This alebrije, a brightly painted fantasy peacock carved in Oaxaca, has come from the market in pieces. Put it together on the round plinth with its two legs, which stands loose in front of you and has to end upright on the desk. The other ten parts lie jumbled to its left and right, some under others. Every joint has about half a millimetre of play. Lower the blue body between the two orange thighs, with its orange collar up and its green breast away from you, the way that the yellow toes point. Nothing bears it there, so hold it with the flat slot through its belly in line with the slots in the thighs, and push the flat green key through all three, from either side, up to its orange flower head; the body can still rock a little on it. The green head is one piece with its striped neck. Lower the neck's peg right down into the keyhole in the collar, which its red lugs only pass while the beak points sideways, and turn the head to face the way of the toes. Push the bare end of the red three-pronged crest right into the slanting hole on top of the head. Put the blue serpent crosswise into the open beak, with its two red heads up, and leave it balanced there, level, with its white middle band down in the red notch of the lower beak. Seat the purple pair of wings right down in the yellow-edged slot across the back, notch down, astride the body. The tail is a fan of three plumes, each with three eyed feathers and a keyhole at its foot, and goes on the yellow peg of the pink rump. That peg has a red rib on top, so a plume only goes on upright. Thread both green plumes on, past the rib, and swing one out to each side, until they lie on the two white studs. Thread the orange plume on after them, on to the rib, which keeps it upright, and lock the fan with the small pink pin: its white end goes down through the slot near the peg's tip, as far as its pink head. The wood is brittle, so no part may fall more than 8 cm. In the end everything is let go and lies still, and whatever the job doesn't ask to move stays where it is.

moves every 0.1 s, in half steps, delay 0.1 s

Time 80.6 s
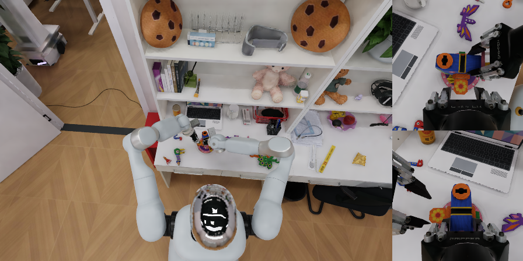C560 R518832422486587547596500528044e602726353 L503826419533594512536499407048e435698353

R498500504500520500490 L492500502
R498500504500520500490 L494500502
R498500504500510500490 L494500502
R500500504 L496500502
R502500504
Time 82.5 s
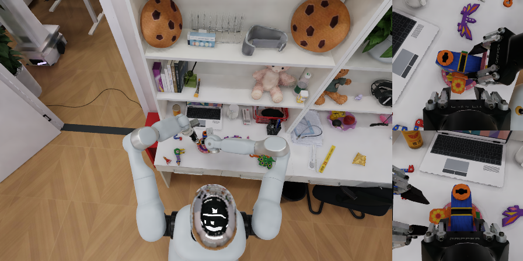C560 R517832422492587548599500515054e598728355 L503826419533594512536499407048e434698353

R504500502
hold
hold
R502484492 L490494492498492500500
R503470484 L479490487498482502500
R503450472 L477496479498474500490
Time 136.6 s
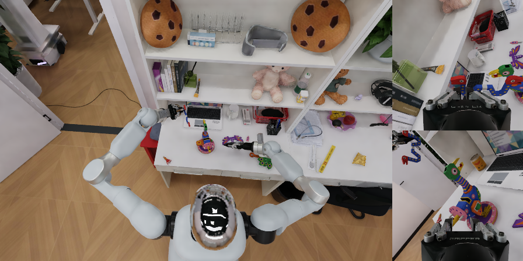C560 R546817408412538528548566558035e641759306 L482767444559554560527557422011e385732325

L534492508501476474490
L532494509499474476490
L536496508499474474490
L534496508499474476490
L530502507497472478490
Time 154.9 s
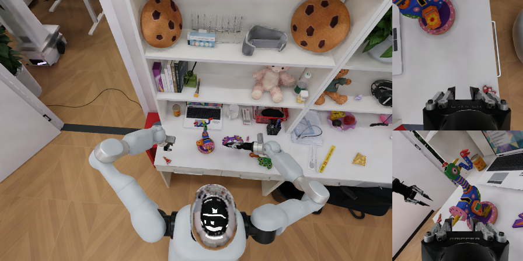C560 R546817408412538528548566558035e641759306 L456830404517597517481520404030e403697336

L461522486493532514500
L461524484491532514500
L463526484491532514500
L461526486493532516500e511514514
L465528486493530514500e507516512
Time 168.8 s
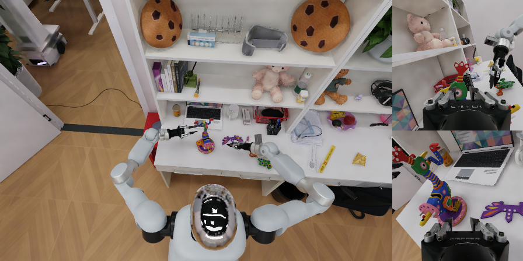C560 R555826413434561543575549545035e644755303 L499801426598506521518528406028e401764331

R516522509501512478500 L457534488485506521500e490492494
R525530513499518472500 L457548484481508527500e494490500
R519530513499518470500 L451546490481504529500
R513530511501516472500e489498529 L451548488481506531500
R515530513501516472500e486498535 L455548486481508529500
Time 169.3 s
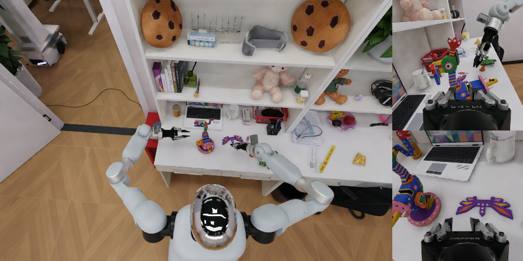C560 R563834417459575552591528531035e643755306 L487812423594532512507516402028e398759331

R517532513499516472500 L459546490481506527500
R502518508499508484500 L476528495489504517500
R500520506499506486500 L480522497491502514500
R513524511499510484500e483498531 L478528493489504517500
R502524508499510486500e484496533 L480522495491504512500
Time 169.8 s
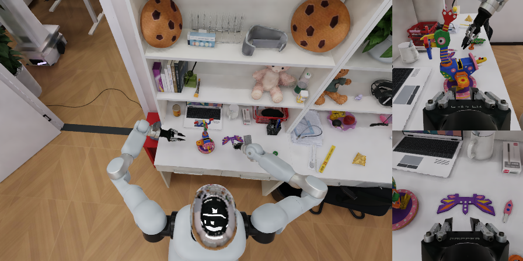C560 R568841420482581555598509519035e639756312 L479821420586551502500503400028e400755335

R508518510499508488500 L484518497492502510500
R500518506500502494500 L488512499496500506500
R500516506
R500516504500502498500
R498516504e493490518 Le498488504
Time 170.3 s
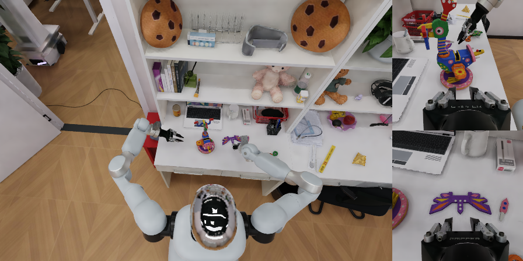C560 R569845422491582556599501514035e636757317 L477824419583556499499499400028e401754337

R498516504500502498500e493488520 Le498486504
R500510506
R496506502
hold
hold
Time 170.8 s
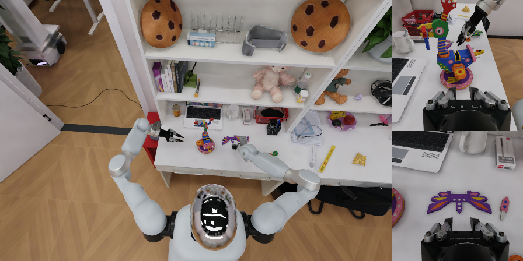C560 R570848423492582556599500513035e635756319 L477824419583556498499499400028e401753337

hold
hold
hold
hold
hold
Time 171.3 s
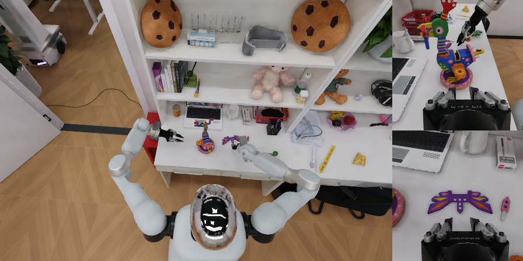C560 R569848423492582556599500513035e635756320 L477824419583556499499499400028e401752337

R497512516
R495522530
R495526532
R499524528
R499520522
R501516516e487494519
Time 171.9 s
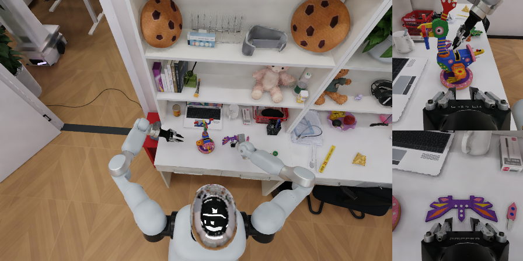C560 R568852429492582556599501513035e631758324 L477824419583556499499499400028e401752337

R500516510e491490518
R500512510
R500506506
R500506506
R500510508
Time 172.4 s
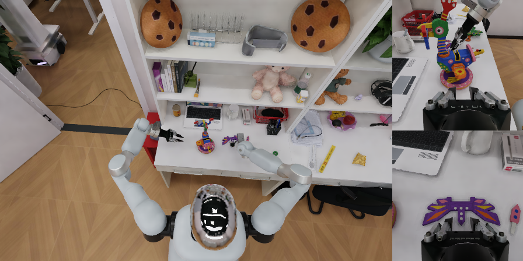C560 R568855432492582556599500513035e628757327 L477824419583556499499499400028e401752337

R498512508
R500512504
R500506500e496492508
Re498490506
R500502498498498498465
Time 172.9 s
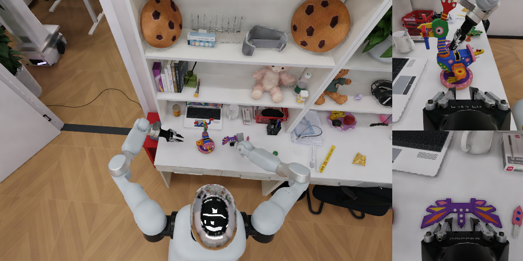C560 R567857433492582556599500513035e627757329 L477824419583556499499499400028e401752337

R500502498498498500465
R502502500500500500476
R502502498500500500485
R502502498500500500485
R502502498500500500485
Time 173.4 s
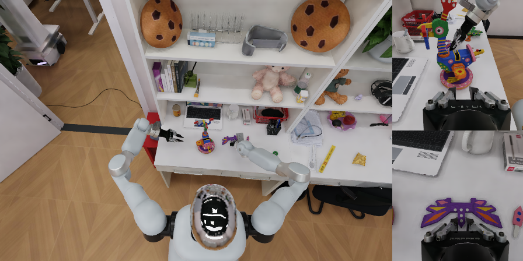C560 R567857433492582556599500514015e627756329 L477824419583556499499499400028e401752337

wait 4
R500484498
R500464498
R490438496508490500490
R482422493518480499490
R477430481522472497490
R473440475524470497490
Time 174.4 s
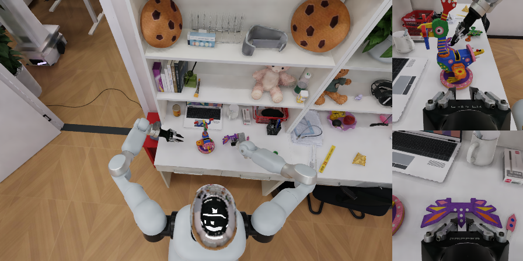C560 R566846431488578561597497523016e633752325 L477824419583556499499499400028e401752337

R473448473522470499490
R475452473520468497490
R479452477522470497490
R477454477522470497490
R477458473520468495490
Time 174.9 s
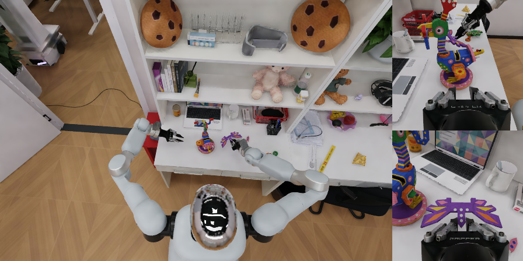C560 R560834424471566570586487549016e641746315 L477824419583556499499499400028e401752337

R477456475520468495490
R479454479520470495490
R481456479520470493490
R479456477520468493490
R479456477518468493490e513492471
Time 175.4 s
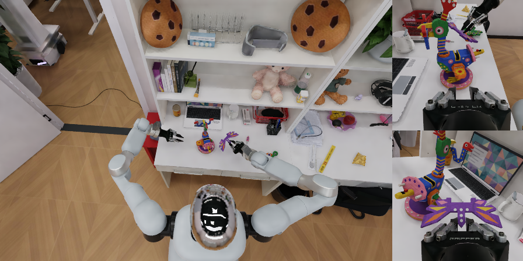C560 R554824417453556569567471568016e645741308 L477824419583556499499499400028e401752337

R481456479518468491490e511494473
R481454481518470491490
R481454481518470491490
R479452481520468491490
R479456481518468489490
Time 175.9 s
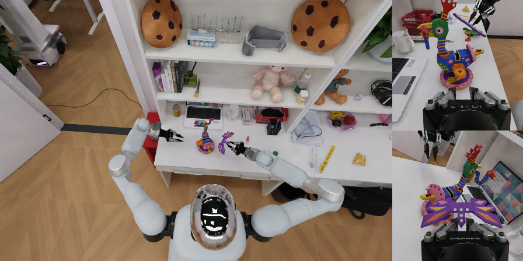C560 R549815410438550560541455579016e648738303 L477824419583556499499499400028e401752337

R479458483517470487490
R479458487519470485490
R479462487517470485490
R480466493517470485490
R480468497519470485490
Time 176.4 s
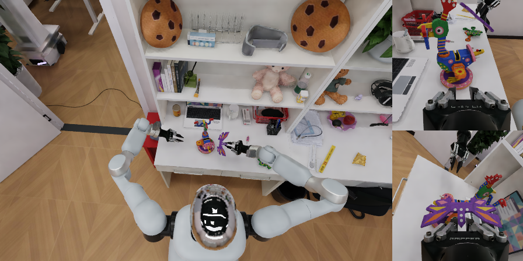C560 R544807404429552548510440579016e648735302 L477824419583556499499499400028e401752337

R478470501519472485490
R478474503519472483490
R476478507519472481490e489504525
R476478511519474481490e487504529
R474482511519474481490
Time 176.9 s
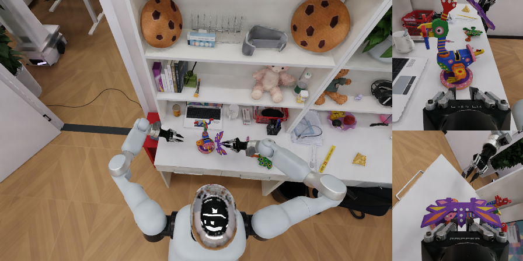C560 R539803402427557538479429567016e646734307 L477824419583556499499499400028e401752337

R476484511519474479490
R477484515521476479490
R475486515521476479490
R475490513521476477490
R475492517521476477490
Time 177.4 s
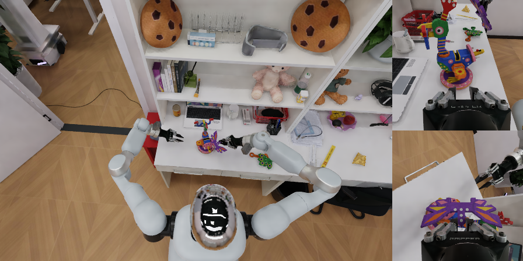C560 R535802404432566532451427547016e643732315 L477824419583556499499499400028e401752337

R475494517521478477490
R477494519521480475490
R475496517523482475490
R471496517523482477490e478500533
R471500515523482475490e476504533
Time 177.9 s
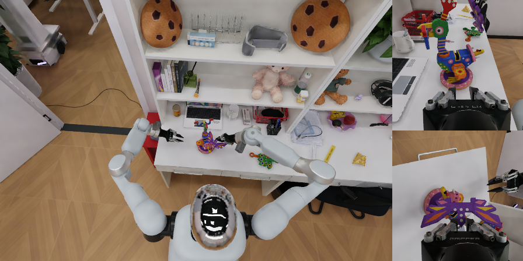C560 R530803409443575535428435522016e637729324 L477824419583556499499499400028e401752337

R471498517525484475490
R469498515525484477490
R471500517525486477490
R473502517525488475490
R471502515525488475490
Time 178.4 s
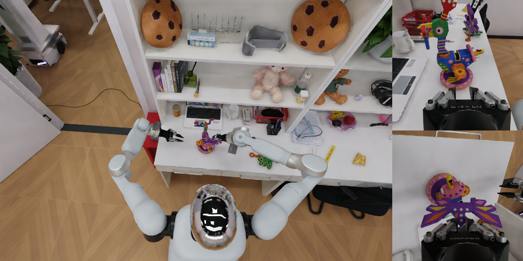C560 R526805414457578546412452499016e631729332 L477824419583556499499499400028e401752337

R471502515527490477490
R473504515529492477490
R471508513527492477490
R469510513527492477490
R471512513529494477490
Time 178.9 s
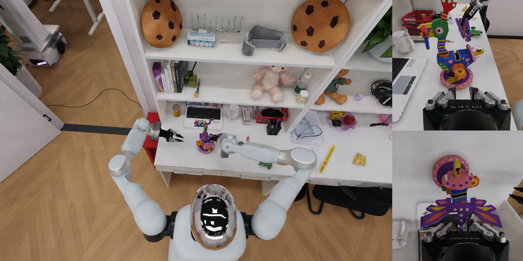C560 R521807419472572563404476484016e622729340 L477824419583556499499499400028e401752337

R472516511529496479490e454526534
R474524509525496481490e455532530
R476528505519498485490
R482524507516498489490
R486512505508498494490
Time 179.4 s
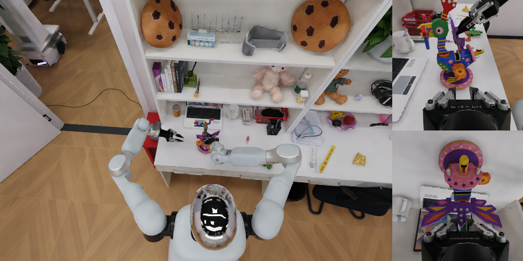C560 R517813423482559578402498479016e612734348 L477824419583556499499499400028e401752337

R494510502
R494508504
R494512502
R494510502
R492508502
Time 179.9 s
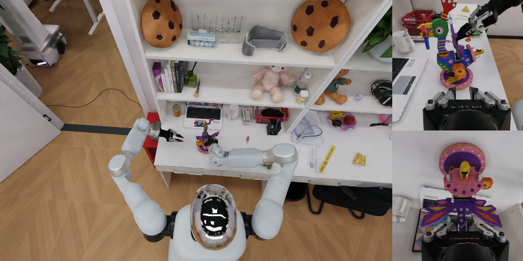C560 R516817423483558579402500479016e609736349 L477824419583556499499499400028e401752337

R494510502
R492504500
R494498500
R494494502
R494494502
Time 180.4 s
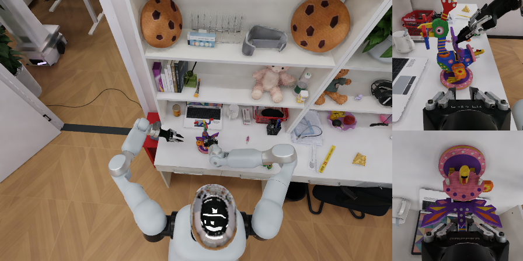C560 R516819423483558579402500479016e609737349 L477824419583556499499499400028e401752337

R494494502
R494494502
R494496502
R496496502
R498496502
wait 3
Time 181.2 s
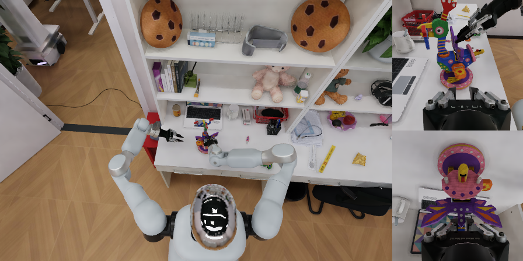C560 R516818423483558580402500479016e608737349 L477824419583556499499499400028e401752337

hold
R498502498502500500490
R498502498
R500508494
R502508496
R502510496
R502512498
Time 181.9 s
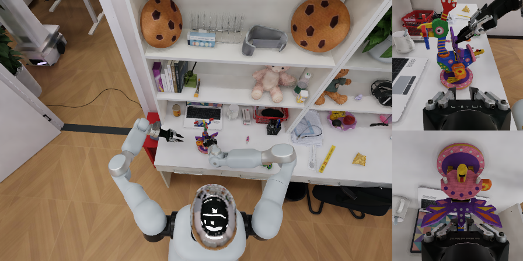C560 R515819423483557580402500479016e608737350 L477824419583556499499499400028e401752337

R502514498
R500516498
R500512498
R502506498
R502504498
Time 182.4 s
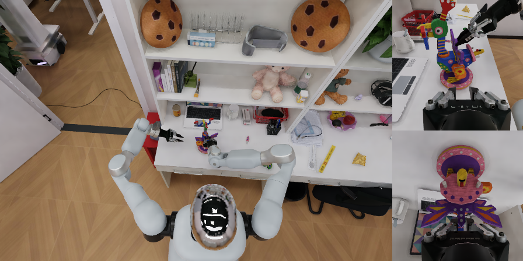C560 R515820423483557580402500479016e608738350 L477824419583556499499499400028e401752337

R502504498
R502504498
R502504498
R502504498
R502504498
R502504498
R502504498
R502504498
R500504498
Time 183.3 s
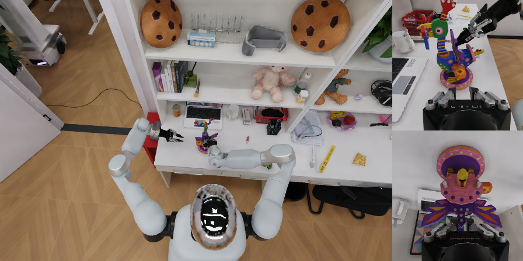C560 R515821423483557580402500479016e608738350 L477824419583556499499499400028e401752337

hold
hold
hold
hold
hold
hold
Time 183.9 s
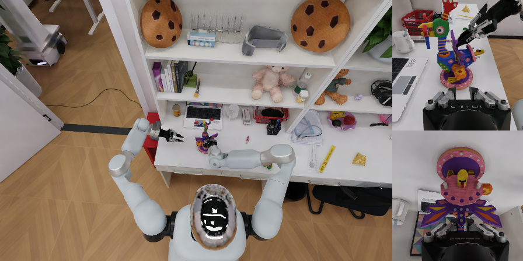C560 R515821423483558580402500479016e608739350 L477824419583556499499499400028e401752337

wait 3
R500502500502500500490
R500506498504500502490
R502514496
R502518498
R500512500
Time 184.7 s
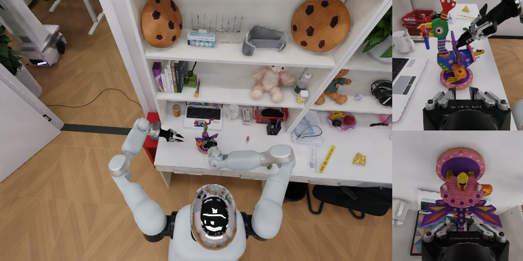C560 R515823423482556581402500479016e607740350 L477824419583556499499499400028e401752337

R500506500
R500504498
R500504498
R500504498
R500504498
R502504498
R502504498
R500504498
hold
R502502498
R502504498
R502504498
R502504498
R502504498500500500515
R502504498500500500515
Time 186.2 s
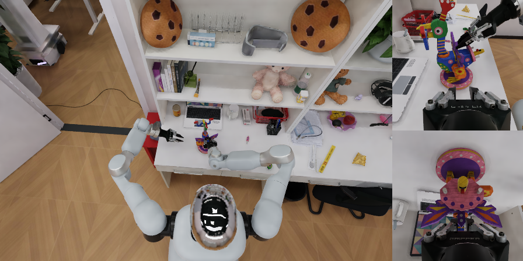C560 R515823423482555581402500479016e607740350 L477824419583556499499499400028e401752337

R500502498500500498513
R498492504
R498492504
R500494502
R500496502
